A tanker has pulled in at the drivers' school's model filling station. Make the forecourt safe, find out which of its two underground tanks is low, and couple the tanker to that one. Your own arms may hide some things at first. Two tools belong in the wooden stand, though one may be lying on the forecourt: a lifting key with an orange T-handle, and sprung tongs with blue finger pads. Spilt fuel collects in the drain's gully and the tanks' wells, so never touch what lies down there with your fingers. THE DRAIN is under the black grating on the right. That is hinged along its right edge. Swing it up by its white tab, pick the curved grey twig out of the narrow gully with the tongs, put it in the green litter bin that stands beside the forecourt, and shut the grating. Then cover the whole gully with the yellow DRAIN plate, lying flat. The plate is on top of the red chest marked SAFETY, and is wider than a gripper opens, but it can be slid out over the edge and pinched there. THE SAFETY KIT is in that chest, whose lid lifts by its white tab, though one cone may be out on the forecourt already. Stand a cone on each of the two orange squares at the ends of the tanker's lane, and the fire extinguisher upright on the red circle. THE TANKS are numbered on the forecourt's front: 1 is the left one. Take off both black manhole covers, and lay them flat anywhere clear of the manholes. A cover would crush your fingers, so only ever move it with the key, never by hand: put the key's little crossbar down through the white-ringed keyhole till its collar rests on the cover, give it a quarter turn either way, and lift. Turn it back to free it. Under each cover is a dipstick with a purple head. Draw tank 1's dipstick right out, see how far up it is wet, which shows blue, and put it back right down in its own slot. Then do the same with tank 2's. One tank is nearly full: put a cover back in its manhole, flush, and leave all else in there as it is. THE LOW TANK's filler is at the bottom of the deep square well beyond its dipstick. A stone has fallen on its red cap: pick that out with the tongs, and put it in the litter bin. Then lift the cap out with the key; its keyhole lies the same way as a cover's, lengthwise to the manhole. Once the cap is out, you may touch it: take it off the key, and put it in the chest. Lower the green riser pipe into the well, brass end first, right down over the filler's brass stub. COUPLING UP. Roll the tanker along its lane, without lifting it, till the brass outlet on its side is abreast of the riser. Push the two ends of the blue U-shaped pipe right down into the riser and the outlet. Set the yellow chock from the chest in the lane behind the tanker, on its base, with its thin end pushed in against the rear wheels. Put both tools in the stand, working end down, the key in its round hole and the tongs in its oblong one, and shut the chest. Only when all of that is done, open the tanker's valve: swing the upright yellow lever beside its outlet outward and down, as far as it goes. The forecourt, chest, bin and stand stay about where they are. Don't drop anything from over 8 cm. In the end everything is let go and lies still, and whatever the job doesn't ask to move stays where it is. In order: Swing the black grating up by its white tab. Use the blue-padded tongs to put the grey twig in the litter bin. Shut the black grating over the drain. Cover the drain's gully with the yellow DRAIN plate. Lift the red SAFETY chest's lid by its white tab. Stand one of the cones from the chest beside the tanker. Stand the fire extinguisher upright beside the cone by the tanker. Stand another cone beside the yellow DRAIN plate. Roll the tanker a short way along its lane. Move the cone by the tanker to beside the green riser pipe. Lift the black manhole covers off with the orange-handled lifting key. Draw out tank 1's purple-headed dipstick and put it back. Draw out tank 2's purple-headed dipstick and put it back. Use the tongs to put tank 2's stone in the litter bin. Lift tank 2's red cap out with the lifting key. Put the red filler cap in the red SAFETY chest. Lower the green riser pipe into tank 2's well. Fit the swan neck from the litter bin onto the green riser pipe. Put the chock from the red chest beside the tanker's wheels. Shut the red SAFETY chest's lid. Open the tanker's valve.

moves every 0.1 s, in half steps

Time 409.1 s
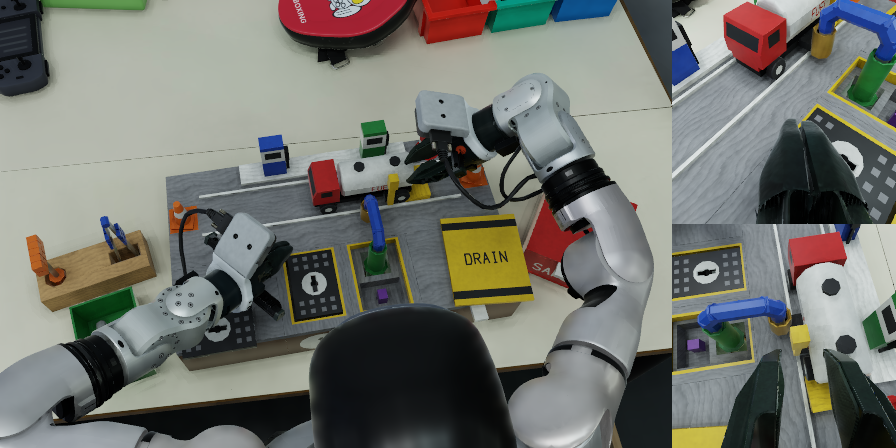C563 R517671357429570498497500600024e562643314 L481679335557545568577500436000e428636272

L503514468
L499514478
L499514480496502501500
L499516478
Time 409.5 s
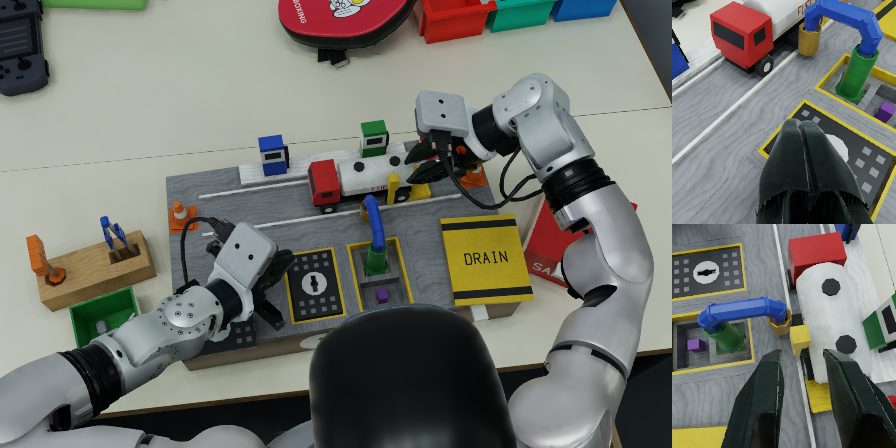C563 R517671357429570498497500600024e562643314 L482679333559544568575500434000e427636271

L500516474496502501500
L500516474
L499514480
L498514484
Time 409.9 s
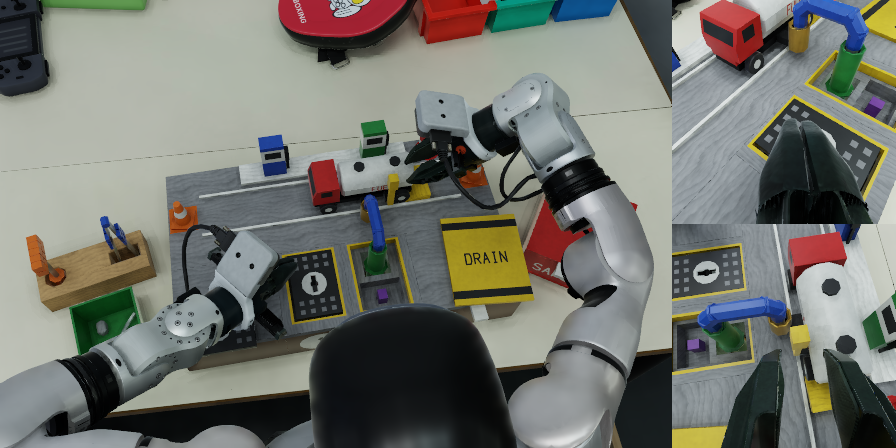C563 R517671357429570498497500600024e562643314 L483679330560544567574500433000e427636269

L496516487
L494516489
L493516491
L493516491
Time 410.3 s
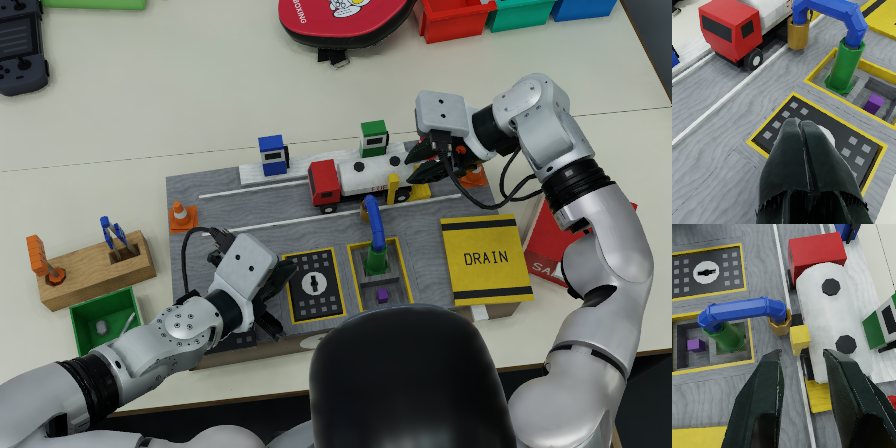C563 R517671357429570498497500600024e562643314 L482680330560545567575500433000e427636269

L497512493
L499508496
L499504496
hold
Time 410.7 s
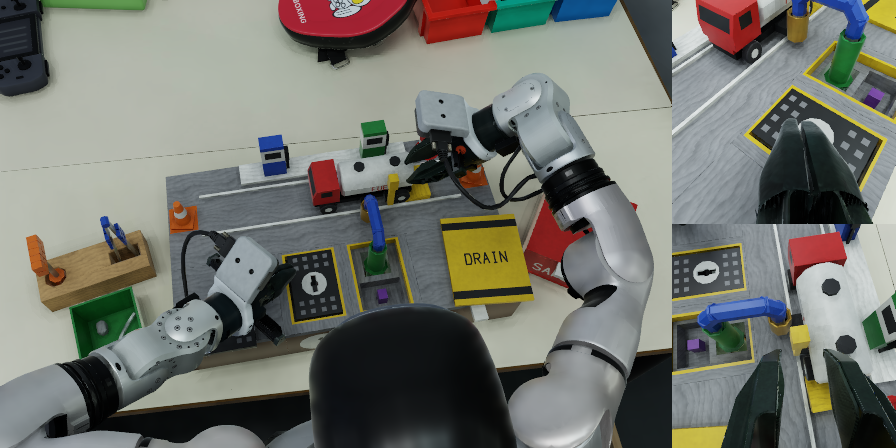C563 R517671357429571498497500600024e562643314 L482681329559546566575500434000e427636269

hold
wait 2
R494504499
R490508499
R486512496500498500500
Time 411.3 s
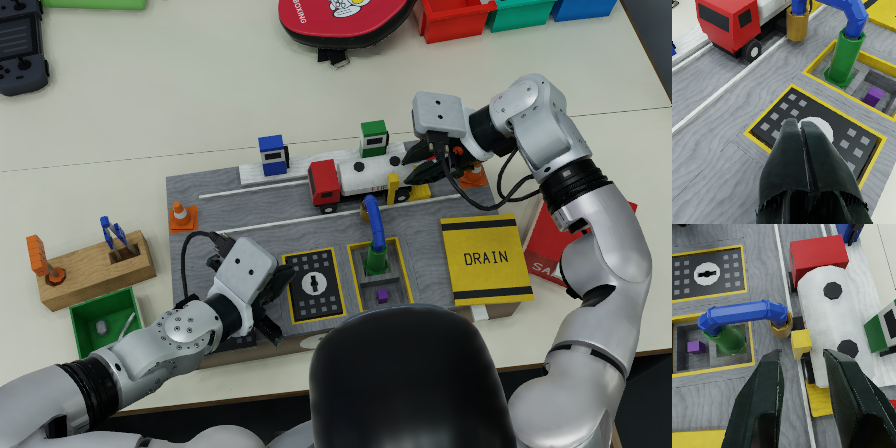C563 R516671357429570498496500600024e562643314 L482681329559546566575499434000e427636269

R488514496
R484520498
R482526497
R486522496
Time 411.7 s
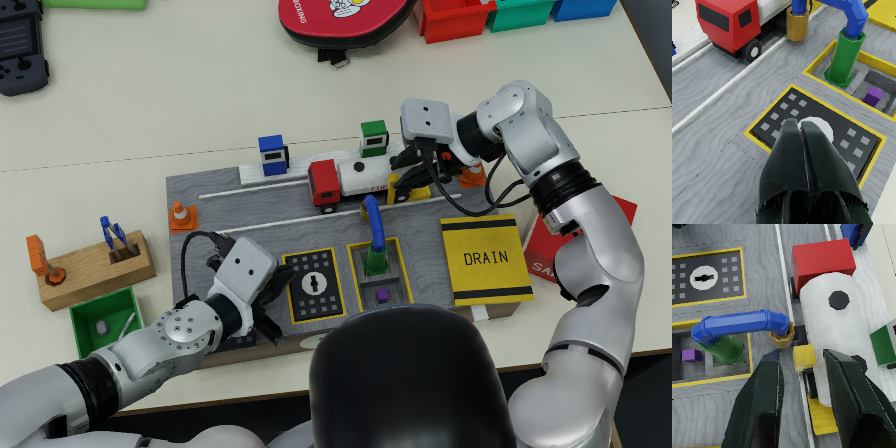C563 R513674357429570497495500600024e561645314 L482681329559546566575499434000e427636269

R494514497e504496499
R499508494e511492496
R498504486
R498500471
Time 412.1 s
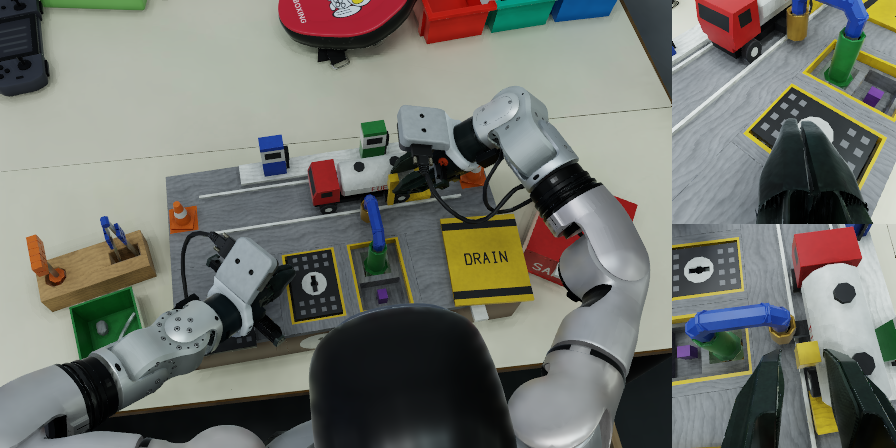C563 R513676356431572498496498600024e563644314 L482681329559546566575499434000e427636269

R502500462
R502506456
R500504458497500506500
R498508459497498506500
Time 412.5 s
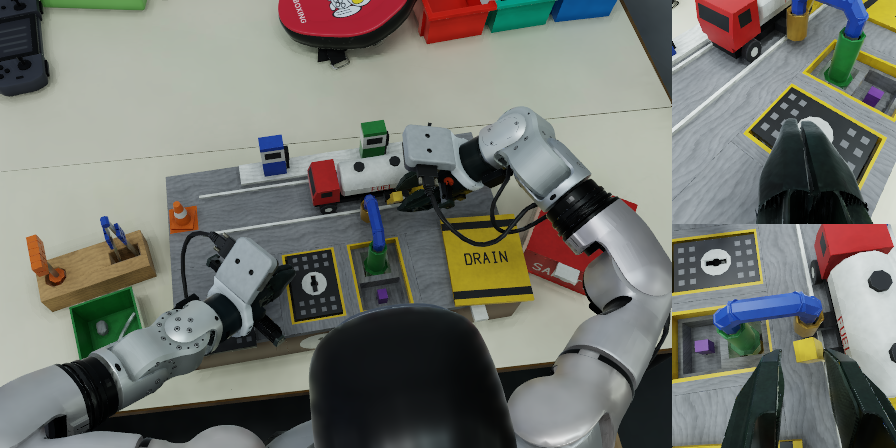C563 R515677350431572499496498600024e568645310 L482681329559546566575499434000e427636269

R500512462
R498508473497500506500
R497510477497500506500
R499510480497500506500
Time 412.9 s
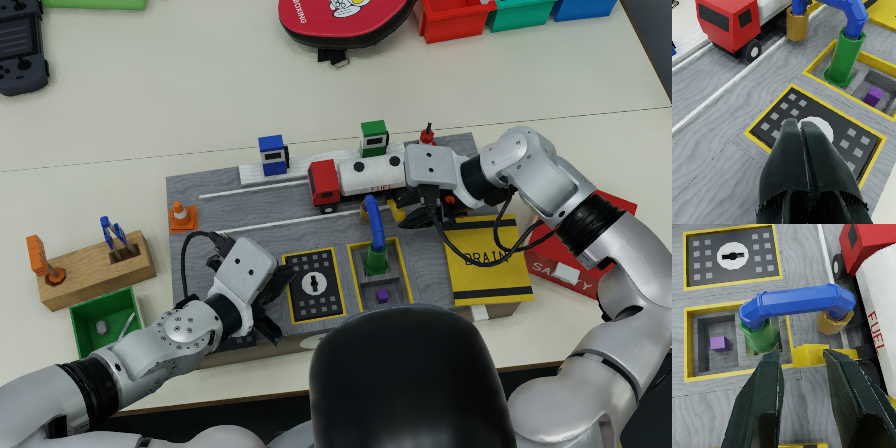C563 R515680346431572498495498600024e571646308 L482681329559546566575499434000e427636269

R501512480495500503500
R500506486
R498506488497502506500
R500510488495502505500
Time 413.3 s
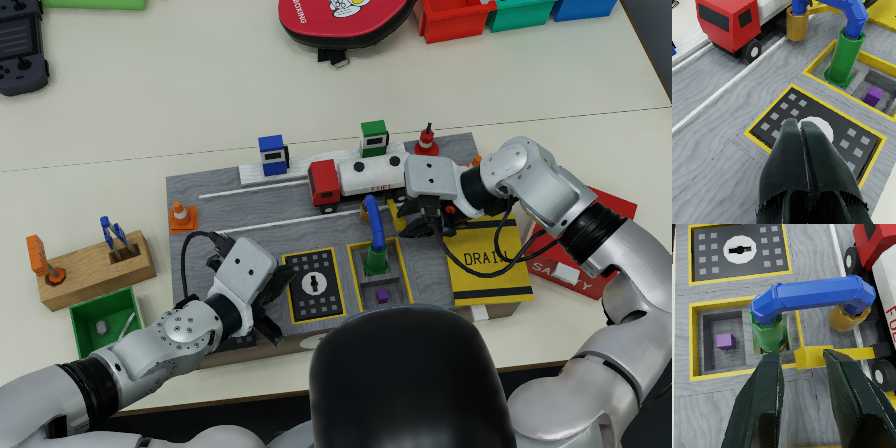C563 R515682343431572498495498600024e572647306 L482681329559546566575499434000e427636269

R500512488495502505500
R499510490
R499510490
R499506492
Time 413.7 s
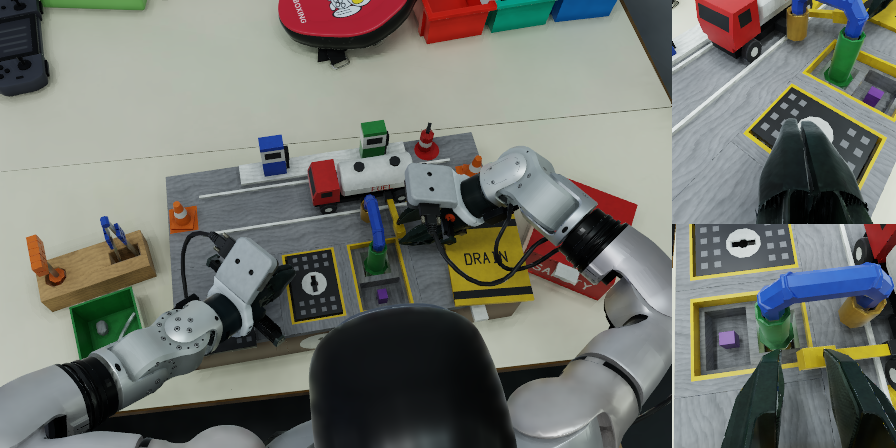C563 R515684342430572498495498600024e573648305 L482681329559546566575499434000e427636269

R499502494
R501500494
R501500494
R501500494
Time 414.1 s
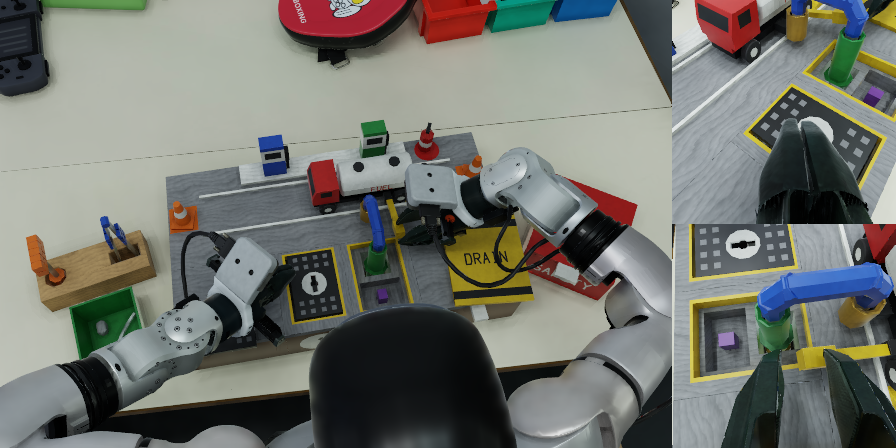C563 R515684342430571498496498600024e573648305 L482681329559546566575499434000e427636269

hold
hold
hold
hold
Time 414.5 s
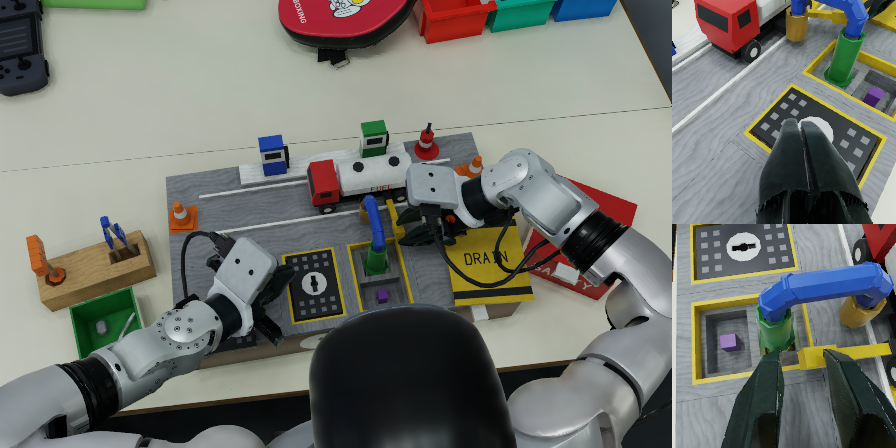C563 R515684342429570498496499600024e574648305 L482681329559546566575499434000e427636269

hold
R512488500
R522474499
R528464502
R526458502
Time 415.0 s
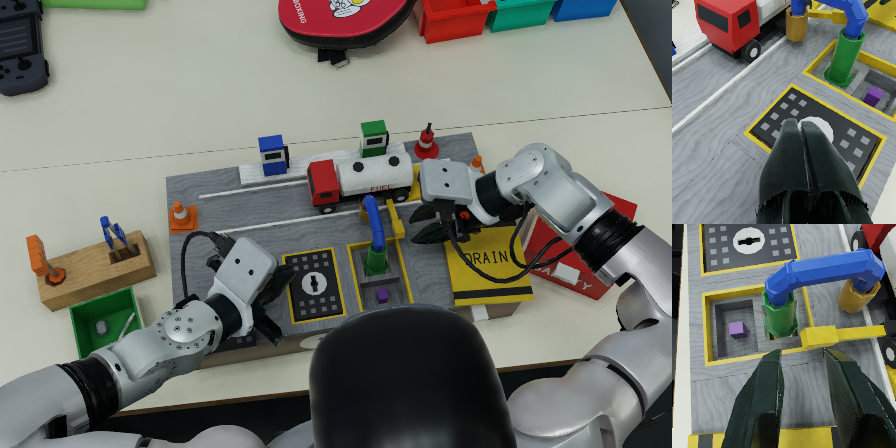C563 R520681342430571497497501600024e575646304 L482681329559546566575499434000e427636269

R514438502
R503422505
R496442501
R498474500
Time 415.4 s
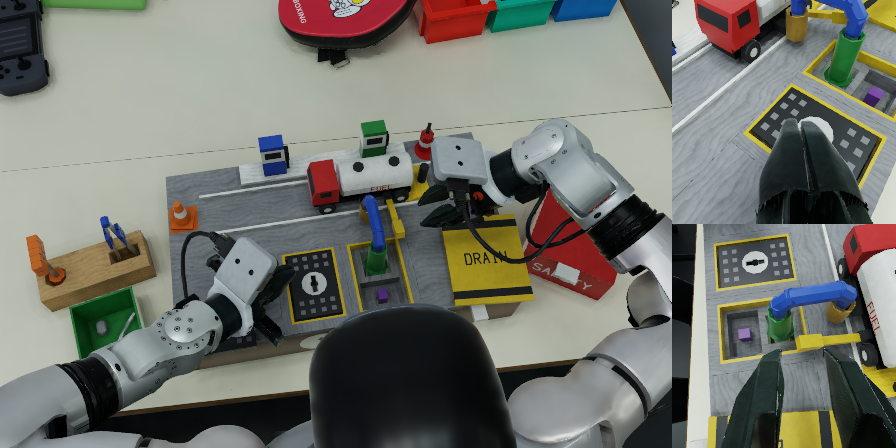C563 R521671342429571497496500600024e576641304 L482681329559546566575499434000e427636269

R500492502
R499494504
R499494504
R499496504
R499496504
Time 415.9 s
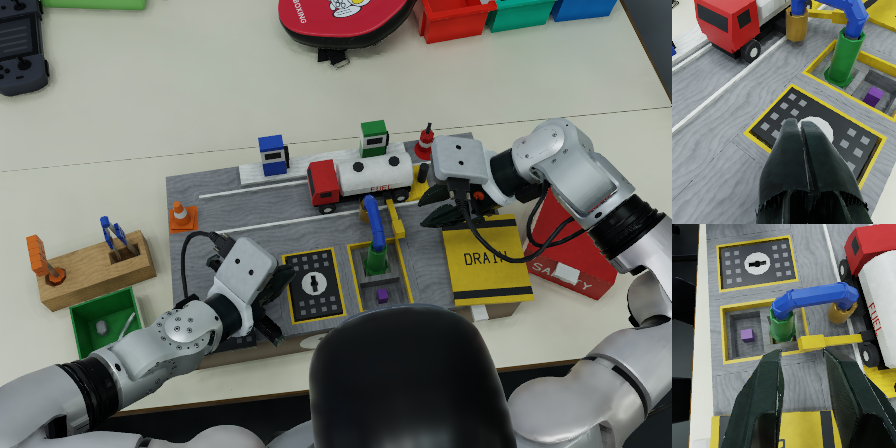C563 R521670342429571497496500600024e576641304 L482681329559546566575499434000e427636269

R500498502
hold
hold
hold
L500500502500502500540
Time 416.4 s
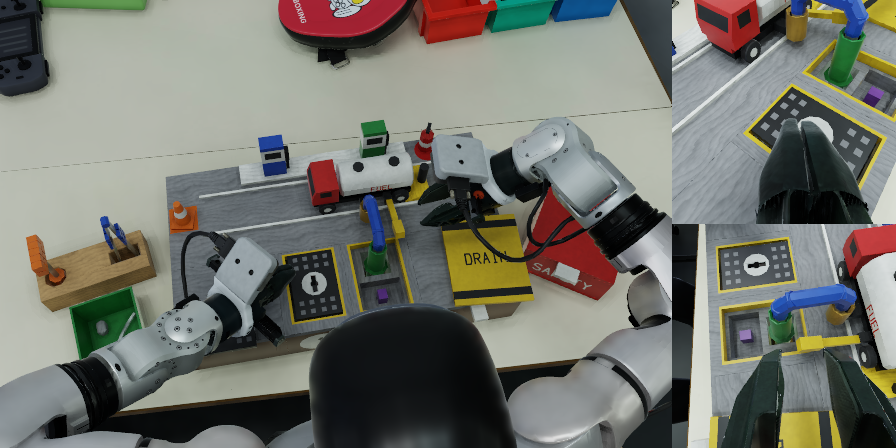C563 R521670342429570497496500600024e576641304 L482681329559546566575499434006e427636269

L500500500500502500540
L500500502502500500527
L500500502502500500508
hold
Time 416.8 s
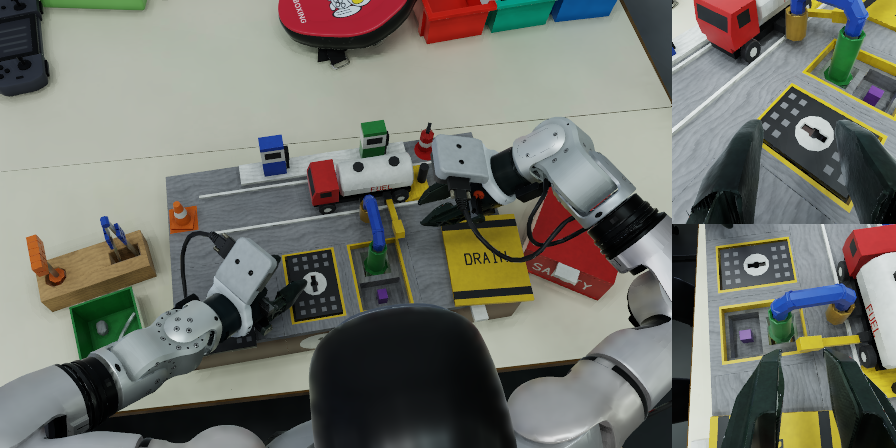C563 R521670342429570498496500600024e576641304 L482681329559546566575500433039e427636269

hold
hold
hold
hold
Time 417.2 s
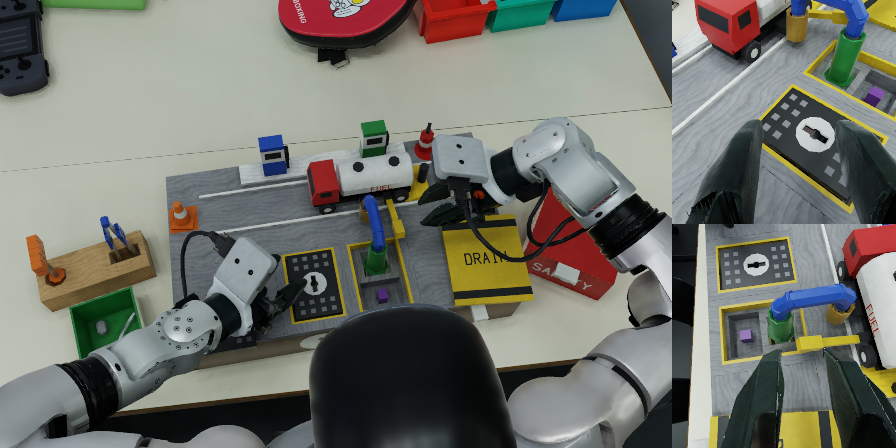C563 R521670342429570498496500600024e576641304 L482681329559546566575500433039e427636269

hold
hold
hold
hold
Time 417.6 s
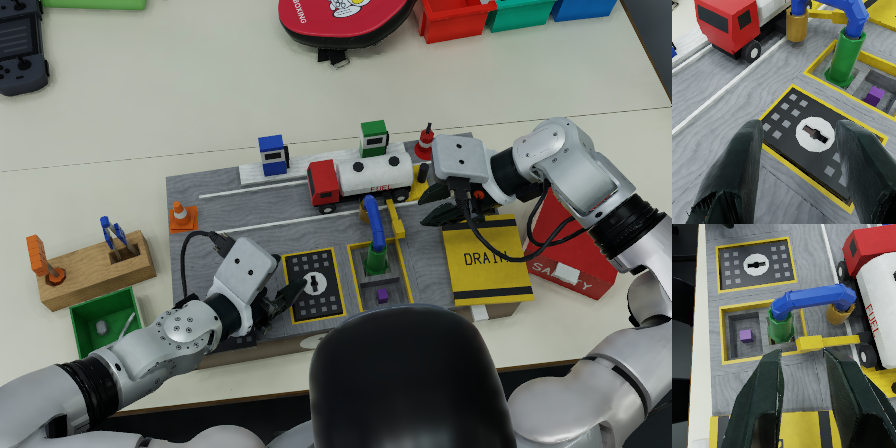C563 R521670342429570498496500600024e576641304 L482681329559546566574500433039e427636269

hold
hold
hold
hold
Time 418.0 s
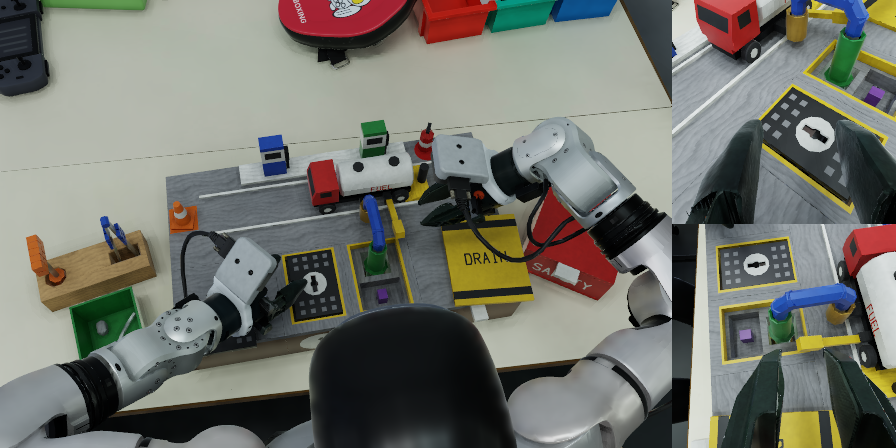C563 R521670342429570498496500600024e576641304 L482681329559546566574500433039e427636269

done
